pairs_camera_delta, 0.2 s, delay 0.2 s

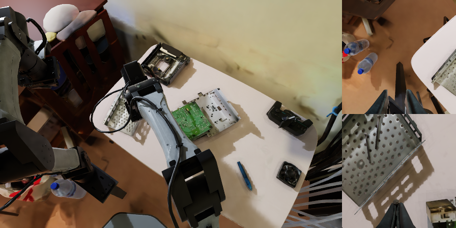R -94 -9 775, -14 16 98, 91 -36 19, 3. L -356 -92 683, -5 25 97, 97 -23 10, 18. Camera 789, 0 -43 -90

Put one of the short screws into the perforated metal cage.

R: position x=-74 y=-16 z=+9 rotation rx=+6.5 ry=-3.0 rz=-1.5 grip=-3 | L: position x=+0 y=+0 z=+0 rotation rx=+0.1 ry=+0.0 rz=+0.0 grip=+1
